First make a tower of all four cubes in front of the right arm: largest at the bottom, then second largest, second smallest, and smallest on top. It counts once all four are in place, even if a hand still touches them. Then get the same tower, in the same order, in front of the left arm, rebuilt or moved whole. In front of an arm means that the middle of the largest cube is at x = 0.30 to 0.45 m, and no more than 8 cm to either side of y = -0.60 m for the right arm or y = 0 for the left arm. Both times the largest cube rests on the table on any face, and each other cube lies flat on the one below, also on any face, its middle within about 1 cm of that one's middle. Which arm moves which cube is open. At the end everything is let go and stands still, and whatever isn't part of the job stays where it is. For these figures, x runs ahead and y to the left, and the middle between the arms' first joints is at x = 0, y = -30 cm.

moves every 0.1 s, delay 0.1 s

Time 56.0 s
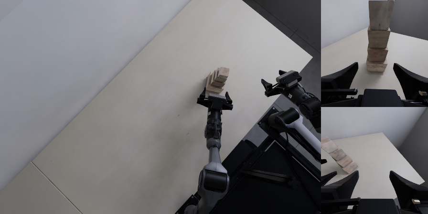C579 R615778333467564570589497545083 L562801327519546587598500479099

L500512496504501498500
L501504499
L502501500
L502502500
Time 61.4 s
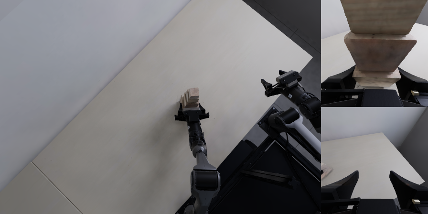C579 R615778333467564570589497545083 L530816313493551586600500509080

L434468469512480501490
L434469468512479502490
L434470467512478502490
L433471466511478503490
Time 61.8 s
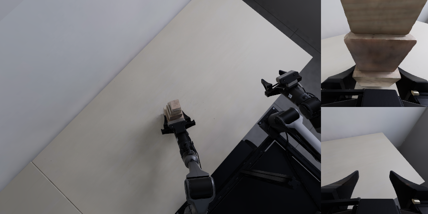C579 R615778333467564570589497545083 L509815300474550583596500530080

L433471466511477504490
L433472465510477504490
L433474465510476505490
L434476464510476505490
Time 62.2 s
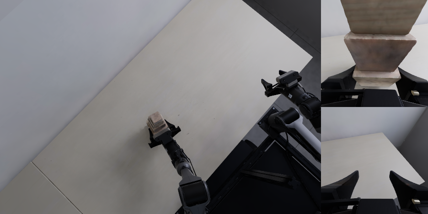C579 R615778333467564570589497545083 L492814288457550575587500549080

L440479468509478505490
L445482471509480505490
L456486479508485506490
L466490485508489506490
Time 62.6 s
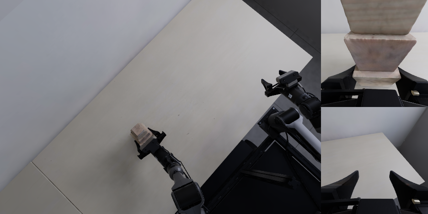C579 R615778333467564570589497545083 L471814275439549562571500570080

L477493493507493506490
L485492499508496506490
L490491503508497506490
L492494504507498505490
